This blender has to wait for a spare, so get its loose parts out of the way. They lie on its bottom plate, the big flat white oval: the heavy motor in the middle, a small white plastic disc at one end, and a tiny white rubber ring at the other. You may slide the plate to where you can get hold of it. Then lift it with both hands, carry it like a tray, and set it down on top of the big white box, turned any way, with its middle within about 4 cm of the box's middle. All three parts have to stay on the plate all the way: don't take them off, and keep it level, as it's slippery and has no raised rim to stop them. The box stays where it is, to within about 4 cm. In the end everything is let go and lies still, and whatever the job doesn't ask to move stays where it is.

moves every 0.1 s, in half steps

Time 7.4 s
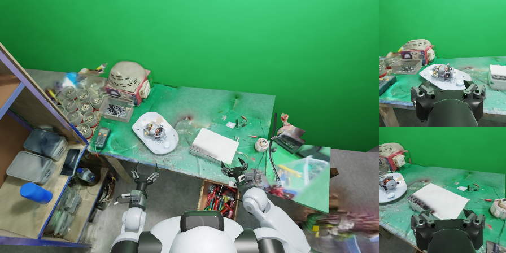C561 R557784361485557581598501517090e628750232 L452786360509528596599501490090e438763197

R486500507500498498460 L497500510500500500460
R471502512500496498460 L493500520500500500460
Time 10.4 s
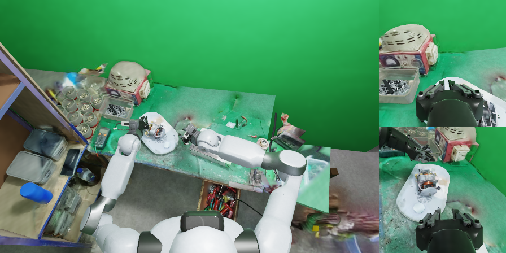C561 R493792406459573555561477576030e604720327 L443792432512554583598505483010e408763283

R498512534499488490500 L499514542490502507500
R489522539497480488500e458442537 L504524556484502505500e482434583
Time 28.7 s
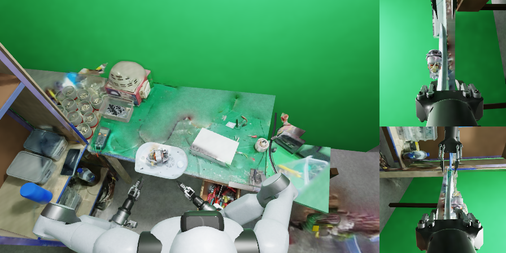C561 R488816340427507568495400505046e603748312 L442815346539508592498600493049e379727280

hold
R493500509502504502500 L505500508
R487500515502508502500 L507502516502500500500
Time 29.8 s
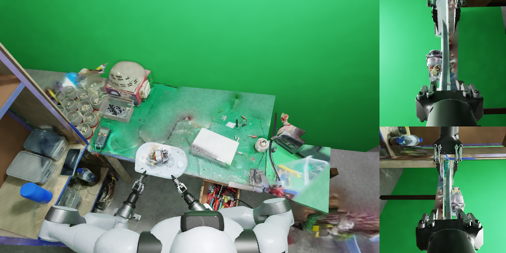C561 R480816349438501579499400500046e603766289 L446816355539502592500600498049e381733278

R492504507500506502500 L499504508
R493504509500506502500 L503504510502498500500
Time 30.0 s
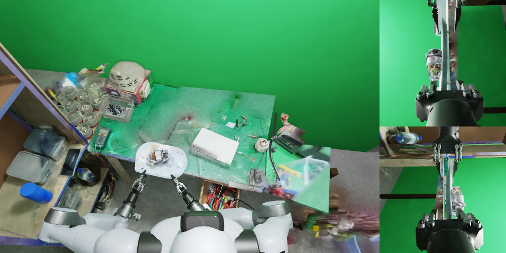C561 R480817350440500580500400500046e601768287 L446816356538502592500600498049e381733277

R489502509500506502500 L507504510
R494502504500502500460 L506504506500500500460
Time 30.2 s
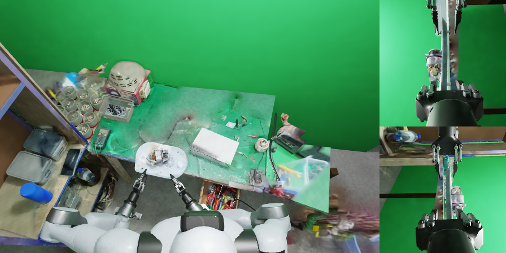C561 R479817350441500581500400500040e600769285 L447816357538501592500600499044e381734277

R498502500500500500460 L500504502500500500460e499506488
R500502498500500500466 L500502500500500500463e499504486
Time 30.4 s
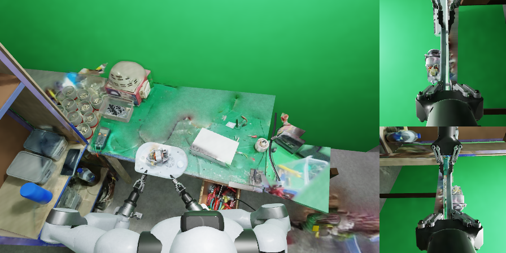C561 R479817350441500581500400500014e600770285 L447816357538501592500600499019e381735276

R498502498500500500485 L498500498500498500481
R500502500500500500487 L498500498500498500482
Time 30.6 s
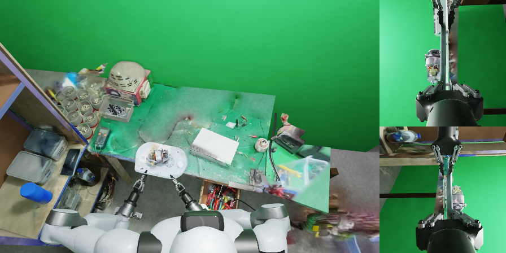C561 R479817350441500581500400500014e600770285 L447816357538501592500600499019e381735276

R500500500500500500487 L498500500500500500482
R500500500500500500487 L498500500500500500482
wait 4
R500496500 L498494500
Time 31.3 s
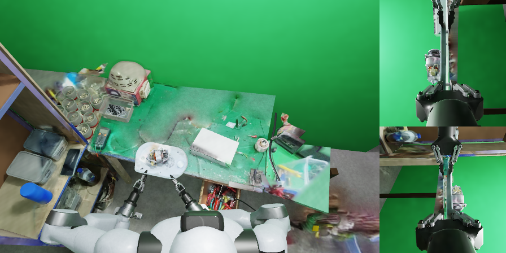C561 R478817350441500581500400500014e600770285 L447816357538501592500600499019e381735276

R500490500 L500490500
R500478500e512504473 L500476500
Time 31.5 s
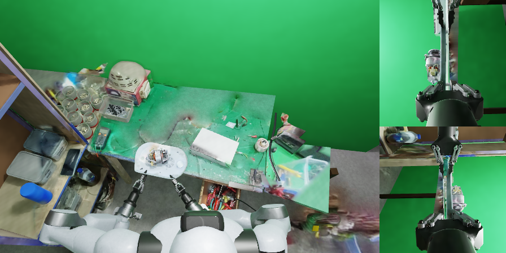C561 R478816350441500581500400500014e601770284 L446816356538502592500600498019e381734275

R502466502e516504465 L500464502
R502448502504502502490 L502446504506500500490e480474471
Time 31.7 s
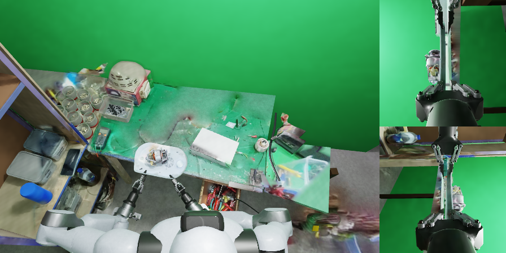C561 R478813350441501581499400500014e602770280 L446813356539502592499600498019e379731274

R502434504 L503432508508500497490e478470467
R506420504504502502490 L507418510506498498490
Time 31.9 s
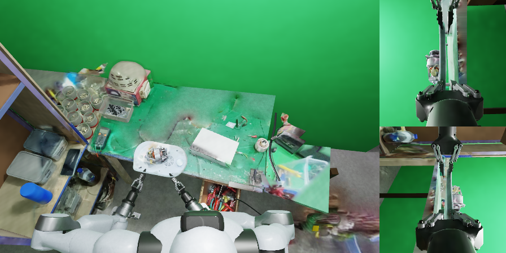C561 R478807350441500581499400499014e604770277 L446807356539501592500600499019e377728270

R514412505506502502490 L515408511506500498490
R543420509506504502490 L546416521508504497490
